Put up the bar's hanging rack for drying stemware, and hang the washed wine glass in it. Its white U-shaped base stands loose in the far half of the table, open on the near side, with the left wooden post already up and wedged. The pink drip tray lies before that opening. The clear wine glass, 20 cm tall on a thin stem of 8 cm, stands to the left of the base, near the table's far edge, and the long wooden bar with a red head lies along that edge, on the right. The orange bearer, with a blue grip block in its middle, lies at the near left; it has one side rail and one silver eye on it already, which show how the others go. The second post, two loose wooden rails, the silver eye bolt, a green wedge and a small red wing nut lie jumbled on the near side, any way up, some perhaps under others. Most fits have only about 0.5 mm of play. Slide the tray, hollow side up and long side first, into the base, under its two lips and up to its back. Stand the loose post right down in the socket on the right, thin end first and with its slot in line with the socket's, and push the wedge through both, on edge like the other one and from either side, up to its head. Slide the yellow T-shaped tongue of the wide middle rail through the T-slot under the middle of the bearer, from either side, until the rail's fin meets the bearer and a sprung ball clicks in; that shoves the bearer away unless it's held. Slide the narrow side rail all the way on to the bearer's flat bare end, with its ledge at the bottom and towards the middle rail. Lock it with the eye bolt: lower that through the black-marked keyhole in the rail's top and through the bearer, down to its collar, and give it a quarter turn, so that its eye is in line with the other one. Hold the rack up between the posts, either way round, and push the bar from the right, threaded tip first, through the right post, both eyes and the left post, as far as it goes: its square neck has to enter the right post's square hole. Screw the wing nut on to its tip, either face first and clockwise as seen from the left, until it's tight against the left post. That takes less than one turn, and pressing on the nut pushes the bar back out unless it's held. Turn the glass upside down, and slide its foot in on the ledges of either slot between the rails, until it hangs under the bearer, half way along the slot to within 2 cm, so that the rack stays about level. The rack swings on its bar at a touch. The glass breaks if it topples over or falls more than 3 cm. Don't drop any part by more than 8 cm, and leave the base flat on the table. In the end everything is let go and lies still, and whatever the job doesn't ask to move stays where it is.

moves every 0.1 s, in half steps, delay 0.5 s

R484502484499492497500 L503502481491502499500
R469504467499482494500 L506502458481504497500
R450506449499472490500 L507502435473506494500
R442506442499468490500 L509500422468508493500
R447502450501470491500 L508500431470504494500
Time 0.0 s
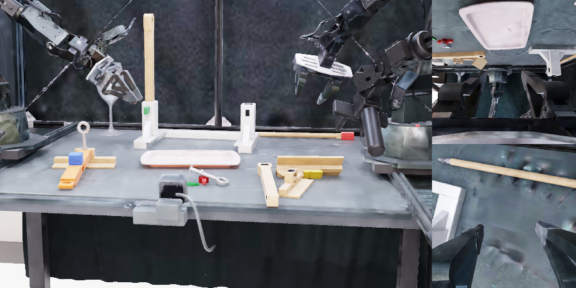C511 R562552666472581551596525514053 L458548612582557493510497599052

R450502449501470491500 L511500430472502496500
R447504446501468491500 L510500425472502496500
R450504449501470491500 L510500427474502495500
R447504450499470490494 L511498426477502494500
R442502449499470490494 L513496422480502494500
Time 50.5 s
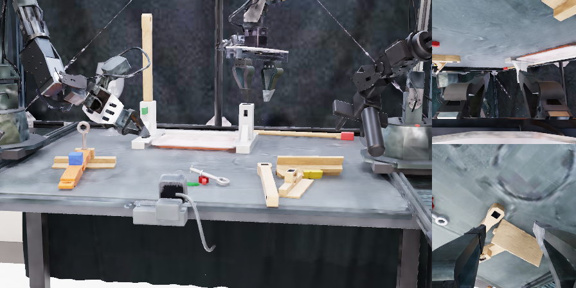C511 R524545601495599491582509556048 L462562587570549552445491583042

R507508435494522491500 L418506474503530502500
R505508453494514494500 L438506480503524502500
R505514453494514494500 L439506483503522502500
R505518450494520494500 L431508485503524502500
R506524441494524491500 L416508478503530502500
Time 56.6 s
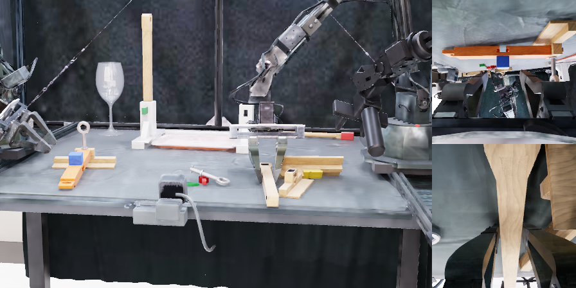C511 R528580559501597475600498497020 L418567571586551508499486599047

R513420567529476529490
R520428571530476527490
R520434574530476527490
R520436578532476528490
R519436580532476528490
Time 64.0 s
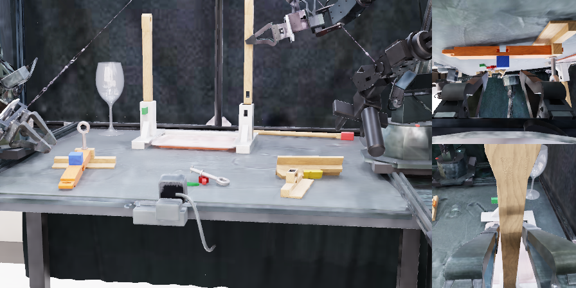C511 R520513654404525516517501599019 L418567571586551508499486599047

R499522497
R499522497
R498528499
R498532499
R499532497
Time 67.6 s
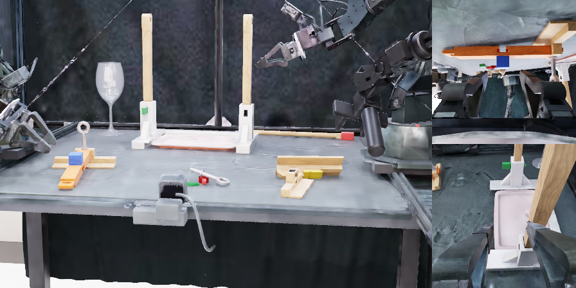C511 R524528639410541514515500599034 L418567571586551508499486599047

R463508447505494482500
R462506446505494482500
R461506447506492484500
R463506451507492486500
R463506454506494484500
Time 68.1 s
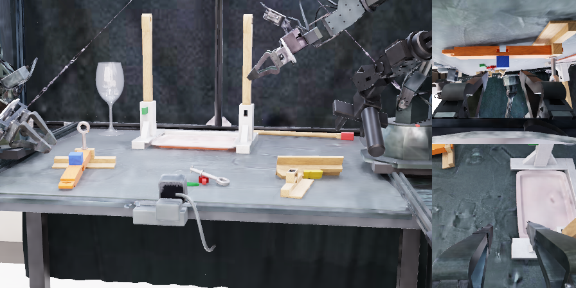C511 R519534627417555510512500599034 L418567571586551508499486599047

R462508453506492484500
R460508449506492484500
R456512439505492482500
R452512432504490479500
R458506443506490484500
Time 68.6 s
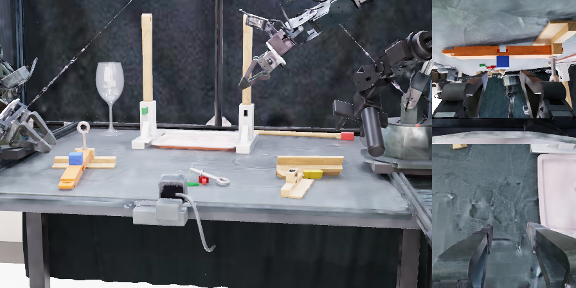C511 R513538616426567508510500599034 L418567571586551508499486599047

R458506443506490484500
R455508438502492482500
R451512426502492479500
R462502448502494489500
R462502448501494488500
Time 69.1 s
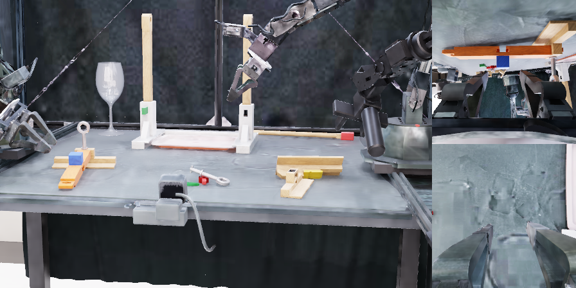C511 R506544603439579505506498600034 L418567571586551508499486599047

R458506441500494486500
R451510426499494480500
R464500442501494488500
R463500444501494488500
R457502438499494487500
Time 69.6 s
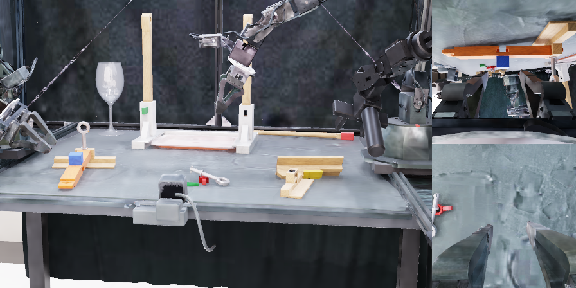C511 R500549593452588504503497600034 L418567571586551508499486599047

R453508423498494482500
R465498441499496490500
R464500442499496490500
R457502435497496486500
R453506423498494482500
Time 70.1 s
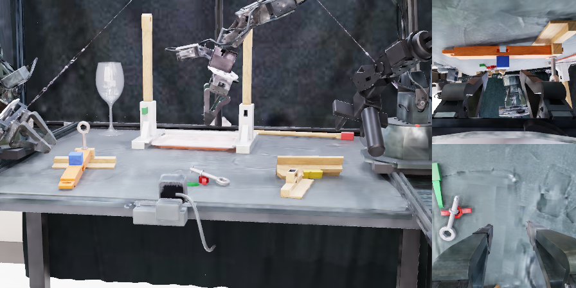C511 R493554581467594503499497600034 L418567571586551508499486599047

R465496441498496489500
R470498444498496492500
R468500447497496491500
R466502446497496491500
R471498449497496493500
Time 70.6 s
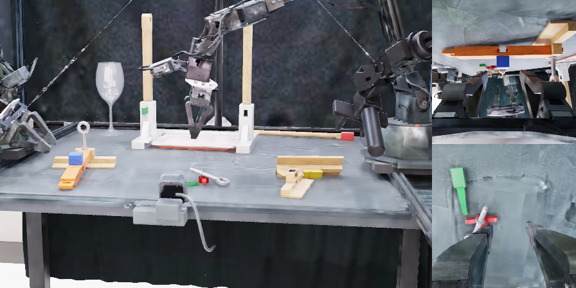C511 R486560569483598502495498600034 L418567571586551508499486599047

R476492457498496496500
R479492467
R482492476
R484492480498498506500
R486490481498498506500
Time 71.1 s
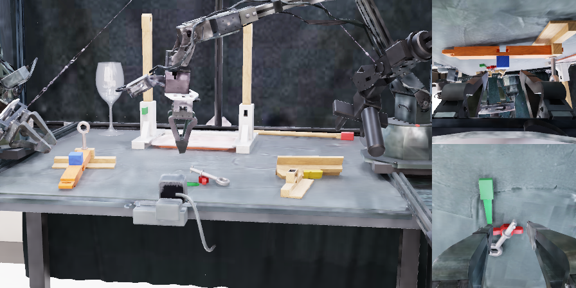C511 R481565560495600501493499600034 L418567571586551508499486599047

R484490480499498509500
R486488478499498509500
R486488478499500509500
R489484481498500506500
R488478485497498508500
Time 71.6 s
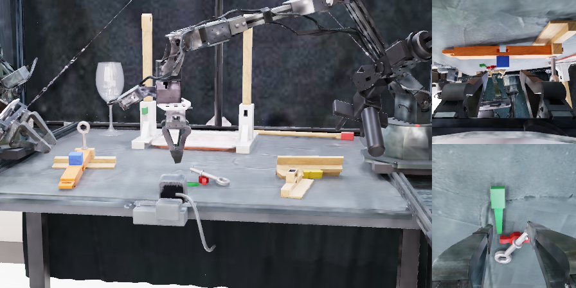C511 R480569558499600501492499600034 L418567571586551508499486599047

R487474487499498509500
R488474485499498509500
R487472487499498509500
R487472487499498509500
R491476489498498506500
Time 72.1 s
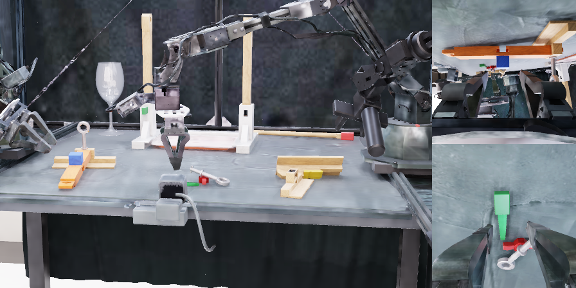C511 R480572557499600500493499600034 L418567571586551508499486599047

R493478493498500506500
R493480496
R497484498
R498488499
R498494499
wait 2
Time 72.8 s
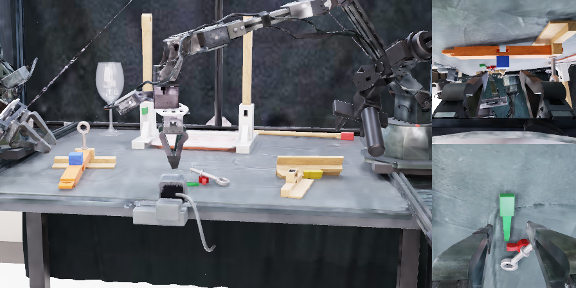C511 R479570555497600500492500600034 L418567571586551508499486599047

hold
R496518499500502500500
R491534499500506500500
R491546499500506500500
R496548499
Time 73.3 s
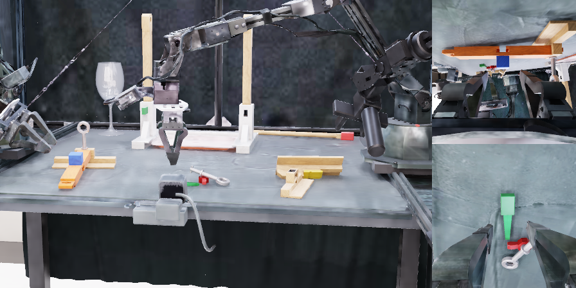C511 R478569555495600500492500600034 L418567571586551508499486599047

R501550503
R503550502502502494500
R507552504502502494500
R507550504502500494500
R508550506502500494500
R511552505503500492500
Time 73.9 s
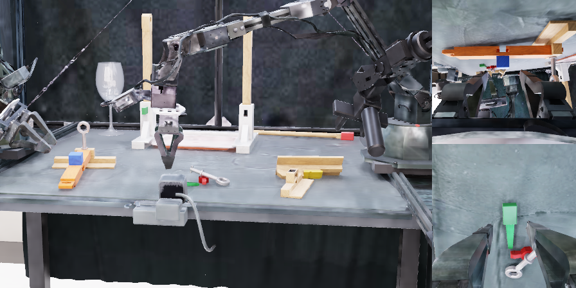C511 R476571554492600499495501600034 L418567571586551508499486599047

R510552507503500492500
R513546506503500492500
R513540506503500492500
R513536506503500492500
R513534506501500491500
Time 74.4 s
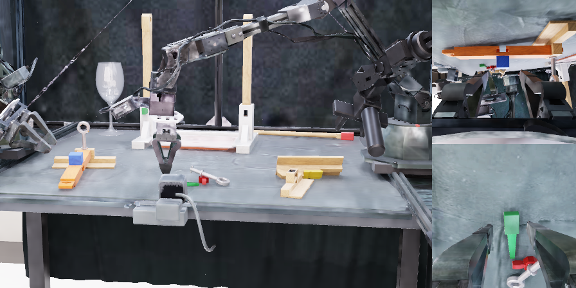C511 R475575554491600498495501600034 L418567571586551508499486599047

R513532506503500492500
R512532503503500492500
R509524504
R507516504
R505508503
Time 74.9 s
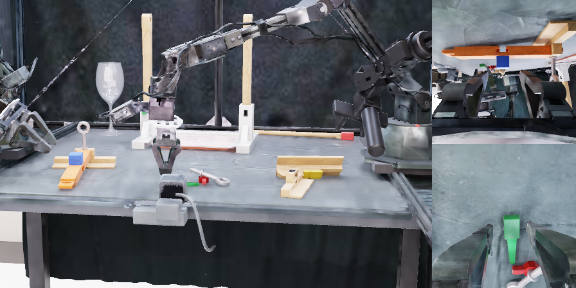C511 R475577554492600499495501600034 L418567571586551508499486599047

R503504499
R500502500
hold
hold
hold
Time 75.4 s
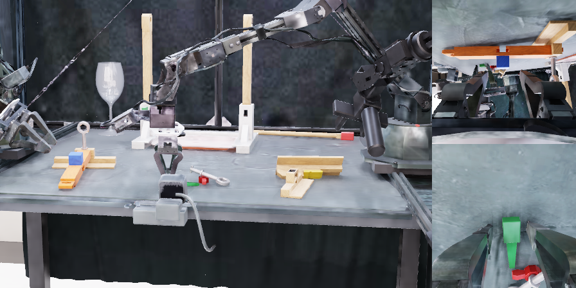C511 R476580555495600500495500600034 L418567571586551508499486599047

hold
R500502500500500500466
R500502500500500500466
R501502503500500500479
R501502503500500500484
R501502503500500500484
R502502501500500500484
R502482501
R499458502
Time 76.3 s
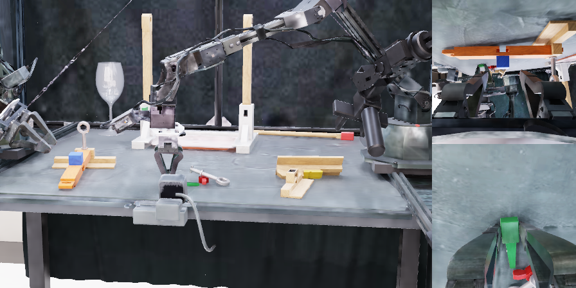C511 R476580554495600499495500600017 L418567571586551508499486599047

R499440512501492510490
R492424519500484522490
R489420531499476533490
R490430544501472539490
R489442555504472541490
R492448559505472542490
R492456562508472542490
R492458562509474540490
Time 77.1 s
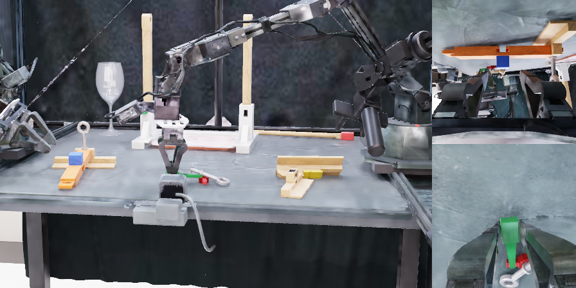C511 R478574556489599500486499599017 L418567571586551508499486599047

R494462563512474539490
R495464564514474541490
R495466564515476539490
R494464563515476539490
R495466564518478538490
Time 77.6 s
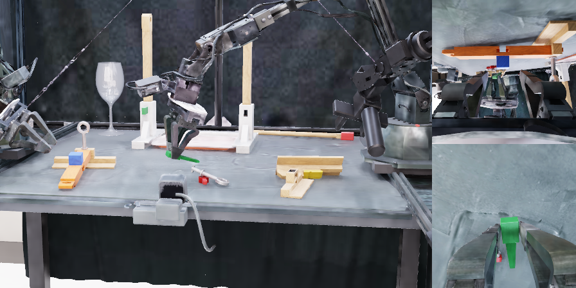C511 R477567568463593499466488593017 L418567571586551508499486599047

R495466564519478539490
R501468563522478539490
R503468564522480539490
R510470564525482538490
R514474565526482537490
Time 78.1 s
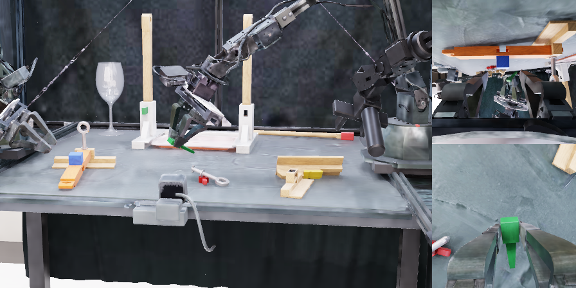C511 R477563581440580499454466582017 L418567571586551508499486599047

R524478564524488536490
R530480566525488534490
R541482561530488534490
R548488558531488533490
R555490554531490533490
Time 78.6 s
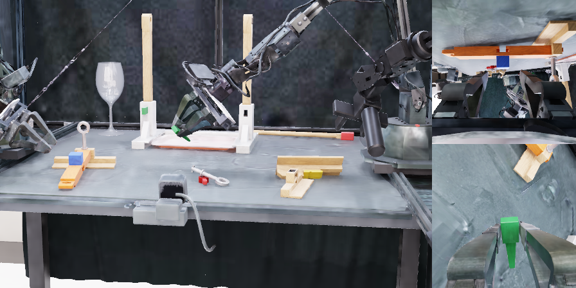C511 R479559593421562500452439564017 L418567571586551508499486599047

R561496553532490531490
R568502553533494529490
R571508552532496528490
R550510536518500519490
R552510534517504518490
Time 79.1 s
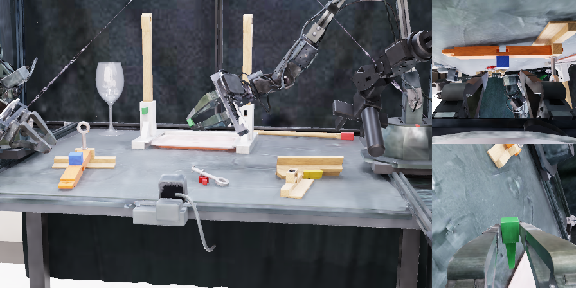C511 R488556606409540502464417542017 L418567571586551508499486599047

R559514537521504519490
R553512536518506517490
R550510541513510516490
R545512533514510514490
R544512532513510513490
